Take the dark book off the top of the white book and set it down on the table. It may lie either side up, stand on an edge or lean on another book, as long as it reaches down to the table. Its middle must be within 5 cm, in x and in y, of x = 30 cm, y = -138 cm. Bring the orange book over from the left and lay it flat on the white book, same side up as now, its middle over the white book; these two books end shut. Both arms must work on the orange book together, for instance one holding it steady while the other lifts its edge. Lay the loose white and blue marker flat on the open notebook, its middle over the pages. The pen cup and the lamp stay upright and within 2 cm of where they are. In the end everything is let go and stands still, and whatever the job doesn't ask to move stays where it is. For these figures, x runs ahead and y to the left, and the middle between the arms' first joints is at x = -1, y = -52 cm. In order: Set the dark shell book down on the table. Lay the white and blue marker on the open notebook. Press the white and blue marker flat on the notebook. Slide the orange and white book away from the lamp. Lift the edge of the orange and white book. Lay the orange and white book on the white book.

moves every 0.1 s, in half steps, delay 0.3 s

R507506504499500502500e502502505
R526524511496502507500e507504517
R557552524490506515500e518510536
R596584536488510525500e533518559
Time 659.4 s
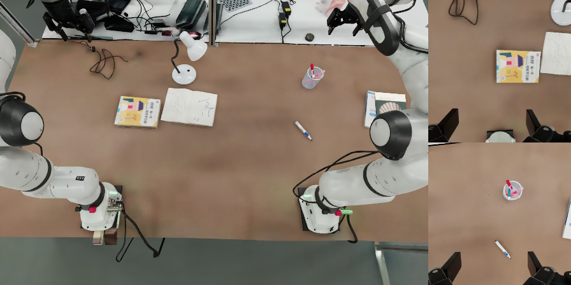C568 R628675430505600507599496490088e631632310 L377680425500600490600499493089e369631316

R637616548484512537500e552528579
R675642553485516548500e575540595
R708662549489522557500e601552602
R734674540498528564500e625566600
R670620531503522548500e599554571
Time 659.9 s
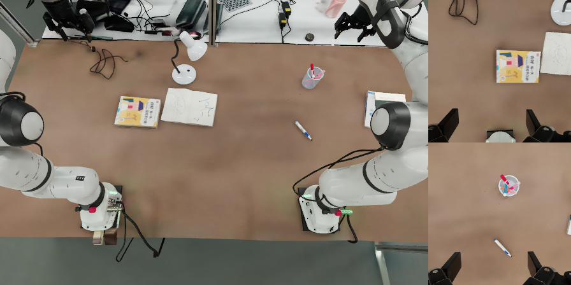C568 R646691434491600498598508482088e638635318 L377680425500600490600499493089e369631316

R685622518509526549500e613564560
R701626499517532551500e630576544
R745648474525542557500e657592526
R696614474523532545500e626576516
R719630450530540544500e641592499
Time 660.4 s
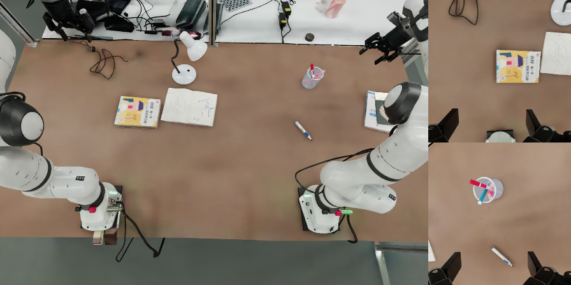C568 R685721436459591502585539465088e658645330 L377680425500600490600499493089e369631316

R726638431535546542500e645604478
R746652401542556541500e653616453
R687610421533542528500e614592458
R688616399537546525500e612600441
R678614389538550519500e600602429
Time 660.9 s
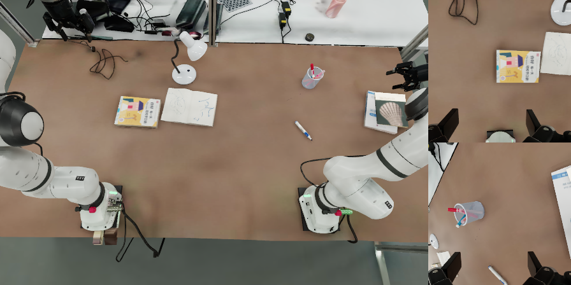C568 R724746424440575527560565454088e680658330 L377680425500600490600499493089e369631316

R679618372539554515500e593604416
R673620354539556512500e586606407
R649608357536550509500e571600410
R617584386529542505500e552584426
R578552434520528501500e530558452
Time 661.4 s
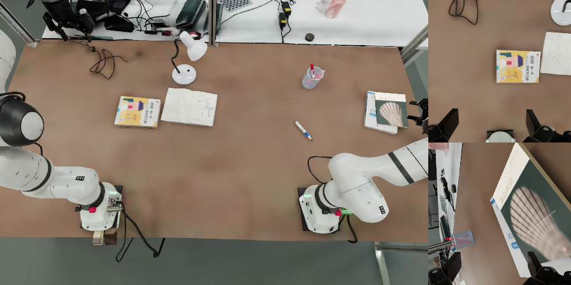C568 R762774395446554564530584454088e701677316 L377680425500600490600499493089e369631316

R543518481512514499500e514532480
R522494513506504496500
R512482526504500496500
R511482523504500496500
R510486516
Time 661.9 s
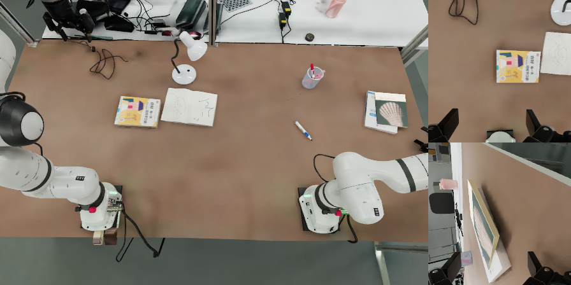C568 R776788376458545579518589459088e709689304 L377680425500600490600499493089e369631316

R508490511
R508492506
R505494503
R504498502
hold
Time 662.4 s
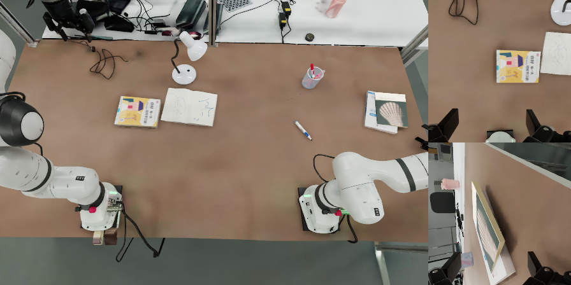C568 R777786379458544579520590460088e709689305 L377680425500600490600499493089e369631316

hold
hold
R492524503502502501468
R483546507504506502467
R477550520504504502469
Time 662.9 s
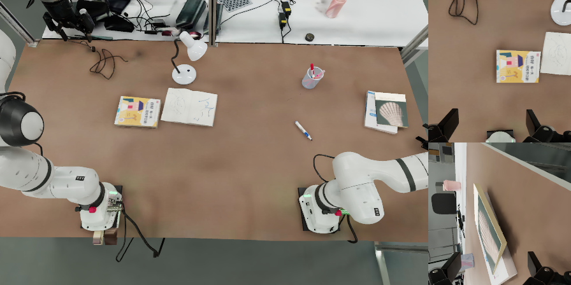C568 R777786379459544580520590461088e709689305 L377680425500600490600499493089e369631316

R470548530504504502486
R468532542
R467516548
R467506553
R465502552
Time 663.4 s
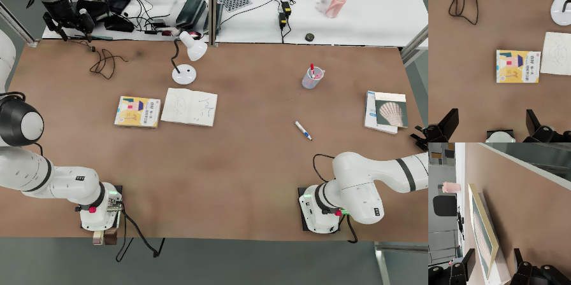C568 R775791382460542581519591462055e710691306 L377680425500600490600499493089e369631316

R463502547
R463502544
R465502534
R469502527
R475502514
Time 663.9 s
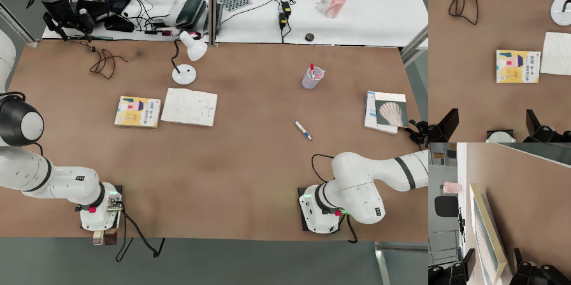C568 R771792393460541582519591464055e709691310 L377680425500600490600499493089e369631316

R479502505
R482500500
R483500498
R483500498
R485500499
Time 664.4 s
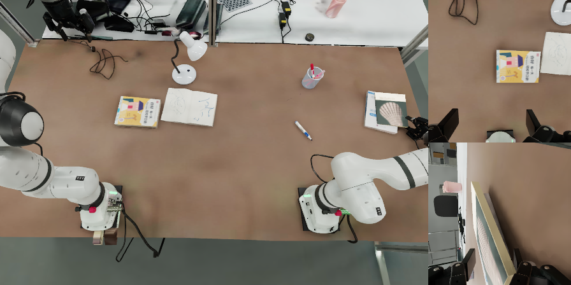C568 R769793397460541582519591463055e708690312 L377680425500600490600499493089e369631316

R487494498497500501486
R490490497497498501486
R494480499498498499471
R496468500498498499483
R497458501498498499460
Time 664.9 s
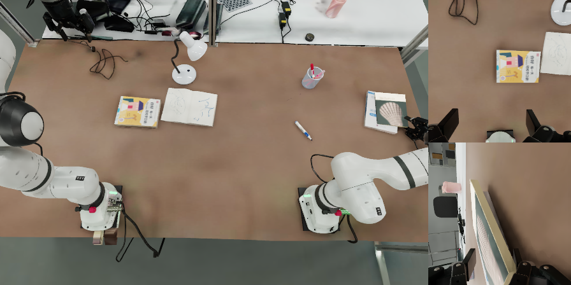C568 R768793397461542582518591462048e708688312 L377680425500600490600499493089e369631316

R496450503500498500474
R494424508500498500475
R490402511497498501479
R485386517496500503480
R481378520496500504482
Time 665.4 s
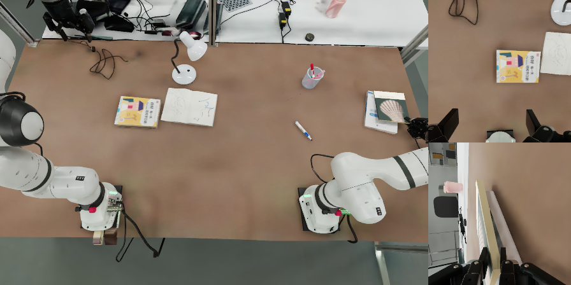C568 R767787397461542582520591463019e706683312 L377680425500600490600499493089e369631316

R483376512496500504485
R488378501496500504487
R493410492496500504488
R495440488497500505488
R495466488496498507490
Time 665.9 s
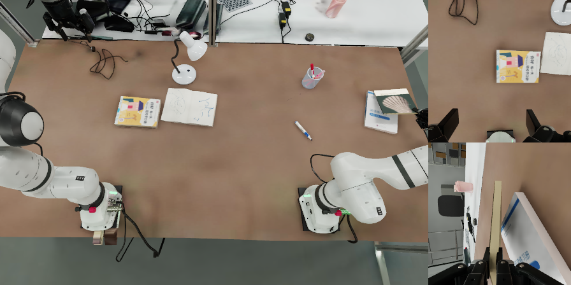C568 R766769402461542582521591463012e701673312 L377680425500600490600499493089e369631316

R494484490498498508490
R497488492498498508490
R499486493498498508490
R501482494499498506490
R502484496
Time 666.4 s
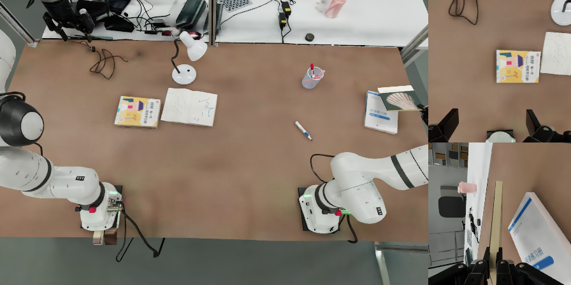C568 R765762401462543582520590462011e698667311 L377680425500600490600499493089e369631316

R504486497
R504490500
R503496499
hold
hold
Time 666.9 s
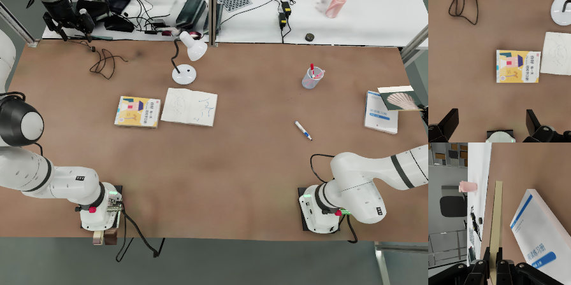C568 R765760400460542581518591462011e698667311 L377680425500600490600499493089e369631316

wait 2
R478496480499484497490
R457490461499468497490
R443486445500454496490
R441486439501450494490
R443492438502448492490
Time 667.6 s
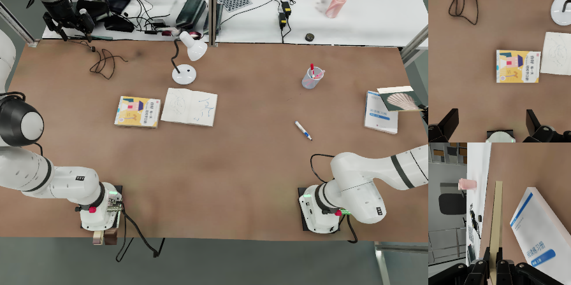C568 R763760399457543579519590462011e698667310 L377680425500600490600499493089e369631316

R443498440502446492490
R442504442504444491490
R441508444506444492490
R442516447505444494490
R441522448505444494490
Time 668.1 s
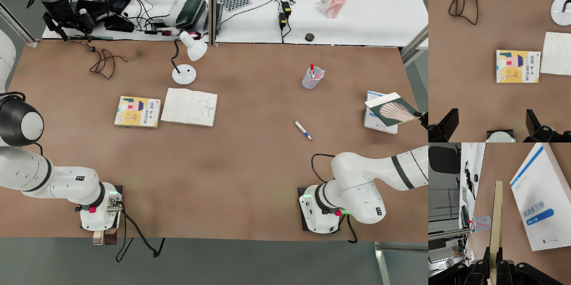C568 R750756386434546560532589467011e699667309 L377680425500600490600499493089e369631316

R441532453505442494490
R442542455505442494490
R445556462505442494490
R451566464504442496490
R459580475506454496490
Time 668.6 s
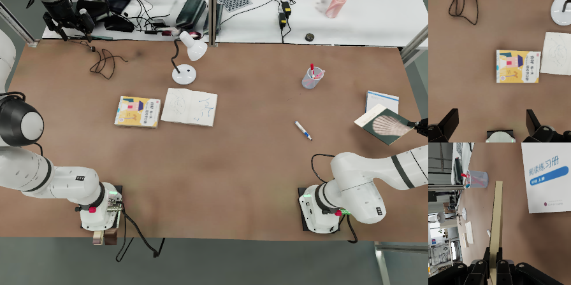C568 R737758371418548531544587480011e699670311 L377680425500600490600499493089e369631316

R467592481507466499490
R481576493507478499490
R496560500507488499490
R511556505509492491514
R523558507508494484500
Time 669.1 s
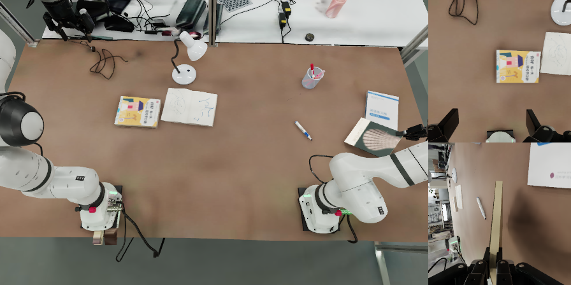C568 R729770364413549508549587491011e700673316 L377680425500600490600499493089e369631316

R528576507505494476507
R526590506505494471500
R517598506503494470504
R507602504503492470508
R501598503503492468514
